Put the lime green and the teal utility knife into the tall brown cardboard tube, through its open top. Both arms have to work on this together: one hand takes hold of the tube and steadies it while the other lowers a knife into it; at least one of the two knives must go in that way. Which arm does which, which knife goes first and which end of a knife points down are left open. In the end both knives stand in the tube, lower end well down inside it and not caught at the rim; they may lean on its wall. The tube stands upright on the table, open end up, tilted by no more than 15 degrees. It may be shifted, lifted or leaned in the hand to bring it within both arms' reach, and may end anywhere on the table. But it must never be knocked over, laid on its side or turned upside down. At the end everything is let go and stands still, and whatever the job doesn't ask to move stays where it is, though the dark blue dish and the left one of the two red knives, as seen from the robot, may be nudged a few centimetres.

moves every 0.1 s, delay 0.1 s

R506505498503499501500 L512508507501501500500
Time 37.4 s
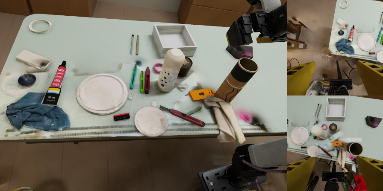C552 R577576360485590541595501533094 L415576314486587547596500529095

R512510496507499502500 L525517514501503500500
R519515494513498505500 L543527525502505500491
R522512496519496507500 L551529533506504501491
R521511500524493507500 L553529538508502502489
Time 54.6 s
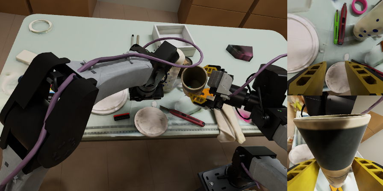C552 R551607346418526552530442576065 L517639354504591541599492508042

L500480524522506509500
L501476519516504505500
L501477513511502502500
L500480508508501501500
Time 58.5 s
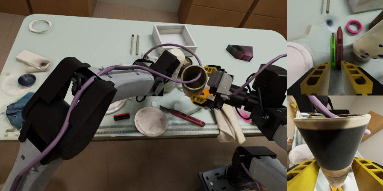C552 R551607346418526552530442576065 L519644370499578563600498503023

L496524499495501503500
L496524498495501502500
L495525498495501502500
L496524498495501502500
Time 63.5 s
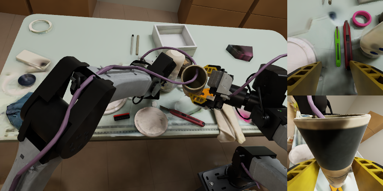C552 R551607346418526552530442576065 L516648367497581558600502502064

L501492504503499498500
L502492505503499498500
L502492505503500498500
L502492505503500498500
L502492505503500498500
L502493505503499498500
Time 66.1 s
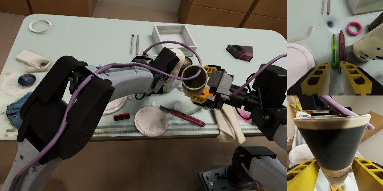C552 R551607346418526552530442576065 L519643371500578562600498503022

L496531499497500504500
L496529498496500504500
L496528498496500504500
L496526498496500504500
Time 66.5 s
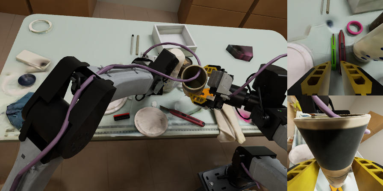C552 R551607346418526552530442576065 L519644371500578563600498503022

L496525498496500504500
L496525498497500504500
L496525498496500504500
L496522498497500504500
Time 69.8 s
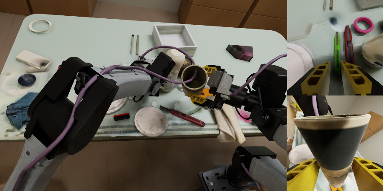C552 R551607346418526552530442576065 L516649373496578563600501505022

L506507491496502500500
L506507491497502500500
L506507491497502500500
L505507491497502500500
L506507491497502500509
L506507491497502500509
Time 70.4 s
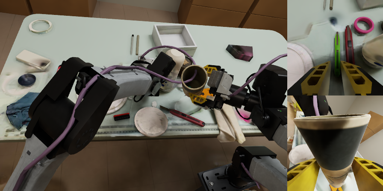C552 R551607346418526552530442576065 L516649373495578563600502505023

L506507491497502500509
L506507491497502500505
L505507491497502500500
L504506491497502500500
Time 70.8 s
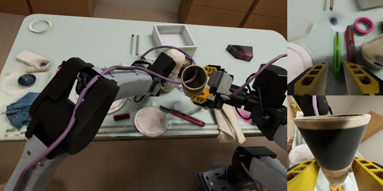C552 R551607346418526552530442576065 L516649373495578563600502506033

L504507491497502500500
L504507492497502500500
L503507492497502500500
L502506493497502500500
L501506494497502501500
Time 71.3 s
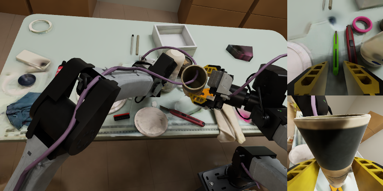C552 R551607346418526552530442576065 L517649372496578563600501505034

L501505494497502501500
L501505494497502500500
L501504495497501500492
L501502495498501500492
L500502496498501500489
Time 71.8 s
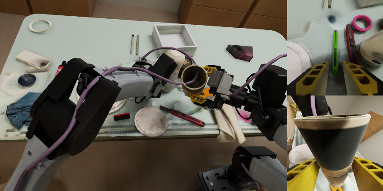C552 R551607346418526552530442576065 L517650371496579561600501505029

L500498500500501500493
L499497500
L498497500
L497497500
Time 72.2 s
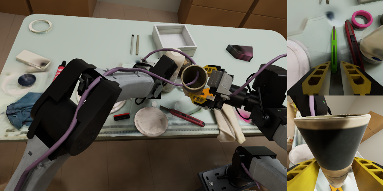C552 R551607346418526552530442576065 L518651371497580561600501504020

L497497500
L497497500
L497497501
L497497501
L498497501
L498497501
L498497501
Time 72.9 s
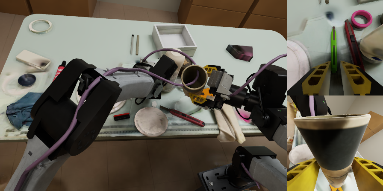C552 R551607346418526552530442576065 L518651371497580561600501503020

L498497501500499500480
L498497501500499499480
L497497501501499500489
L497497501500499500489
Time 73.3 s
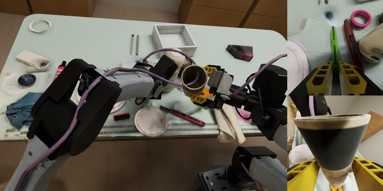C552 R551607346418526552530442576065 L519651370498580560600501503012

L497497501500499500489
L496486499
L495474498500499499490
L491453489495497493490
L488431483491495486490
L488412477486491477490
L487397478485487469490
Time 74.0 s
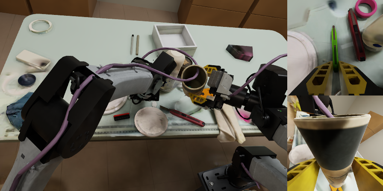C552 R551607346418526552530442576065 L515647362498588548600501503012

L490389480485485465490
L492388477484485463490
L496393472483486463490
L499399467481486464490
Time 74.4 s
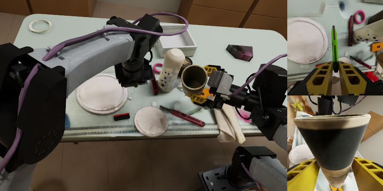C552 R551607346418526552530442576065 L509623354517595528595477520012

L505403464480487464490
L510404463480487464490
L519407462480487464490
L527409461480487464490
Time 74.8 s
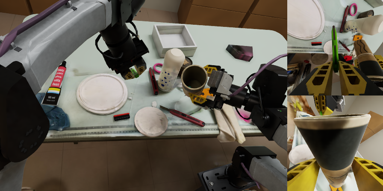C552 R551607346418526552530442576065 L509602344542591507581459542012

L541413461480487463490
L552417462480486463490
L560421465481487464490
L566422468484488464490
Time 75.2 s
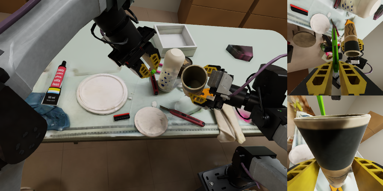C552 R551607346418526552530442576065 L519587332565575492561454565012

L558430477488489468490
L547435487492489471490
L530441498500492477490
L517446504505494481490
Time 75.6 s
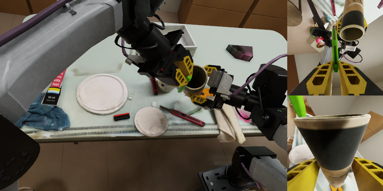C552 R551607346418526552530442576065 L536579323580559485544460580012

L509450506509496484490
L505454503510498486490
L503456502511499488490
L502456501512499488490
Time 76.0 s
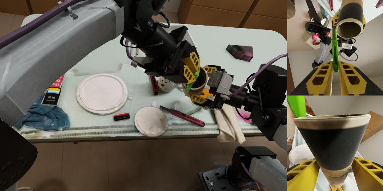C552 R551607346418526552530442576065 L539577324583554487539461584012

L502459502512500489490
L502468503510500491490
L503482504507500495490
L503496505503500498490
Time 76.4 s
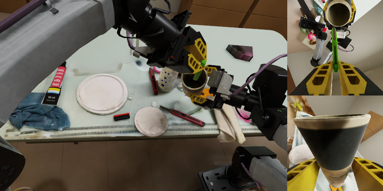C552 R551607346418526552530442576065 L539566323588548491535451580012

L502502504
L501503503
L501504502
L501505502
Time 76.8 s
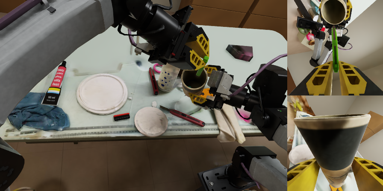C552 R551607346418526552530442576065 L539565323588546492534449579012

L501505502
L501505502
L501505502
L501505502
L501504502
L501503501
hold
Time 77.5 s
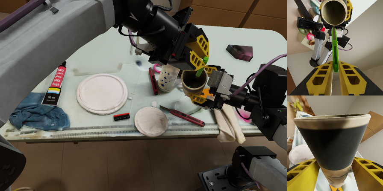C552 R551607346418526552530442576065 L539566324588547492534449579012

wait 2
L500507504
L501515508
L506528514501500500490
L509541518
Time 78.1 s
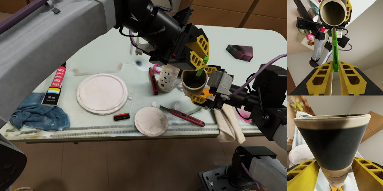C552 R551607346418526552530442576065 L540567325588546492534449579012

L508536516
L509532517
L508526516503500499490
L508525515503500499490
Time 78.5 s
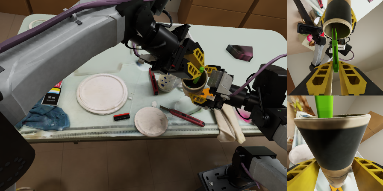C552 R551607346418526552530442576065 L543577329588547491535450580012

L506524512
L505522511
L504519509
L503518508
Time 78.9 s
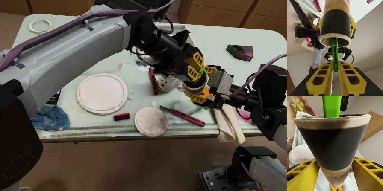C552 R551607346418526552530442576065 L545582332588547492534449579012

L502518507
L502518506
L501516505
L501516505
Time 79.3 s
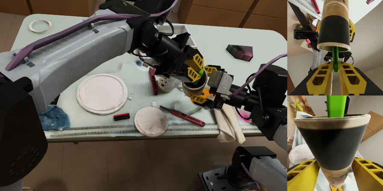C552 R551607346418526552530442576065 L546585334588546492534448579012

L501517505
L500516504
L499515503
L499512502
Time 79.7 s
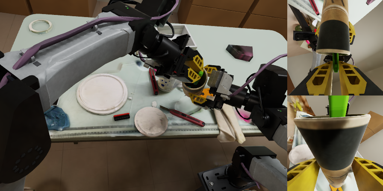C552 R551607346418526552530442576065 L547587335588546492534448578012

L498511502500500501514
L498511501500500501511
L498509501499500501509
L499505501
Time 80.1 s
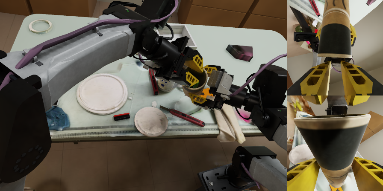C552 R551607346418526552530442576065 L547589335588546492534448578023

L499502501
hold
hold
hold
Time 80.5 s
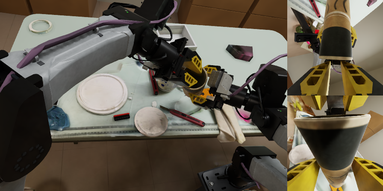C552 R551608346418526552530442576065 L546589336588547492534448578023

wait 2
L493494497
L486486494
R513496506498503503490 L471479487501501502506
R526492512497506506490 L460470479502501503506
R545485521494511510490 L450465469505502504512
R554480526492513513490 L446466462506504505509
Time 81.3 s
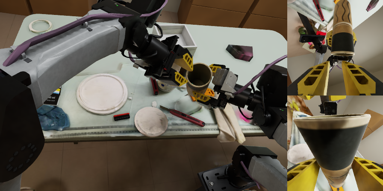C552 R556607349421524556536445575065 L539588335586550494535450579030

R558479527491514515490 L445475458506505507514
R558481525491513517490 L446484459505505509510
R556489523489515520490 L448491460504504510512
R556494522489517521490 L449491462505504511508
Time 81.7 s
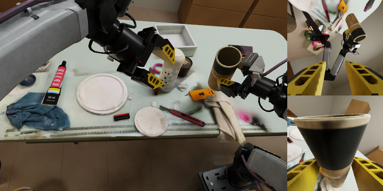C552 R578603360432521570560460569065 L523580327584555495539447575047

R548506519489519522490 L457492466505503510508
R543517517489520522490 L464493470504503509505
R533529512490520520490 L477496476502503506500
R529541509489521519490 L486498483501502504500
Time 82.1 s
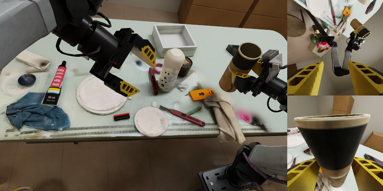C552 R593607366444518581579483559065 L511578320579561496545446571056

R522536507493517513490 L491498487501501503500
R517526507497513507490 L493497489
R513515505502508501490 L494495490
R510512504503506499490 L494494490
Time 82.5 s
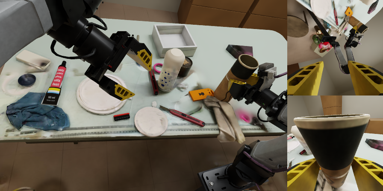C552 R597620368452520585587502549065 L509579318578563495547447571056

R507511502502504498490 L495494492
R506511500501504499490 L497497495
R504511498499504500490 L499501498
R504511498498504500490 L500502500
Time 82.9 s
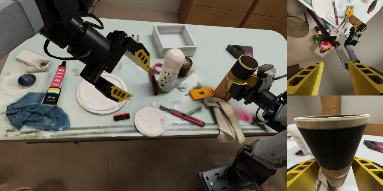C552 R598621369453516587588499548065 L508577316577563496548447570056

R503510497497504501490
R504507498498504500490
R504507498498503500490
R503507498498503500490
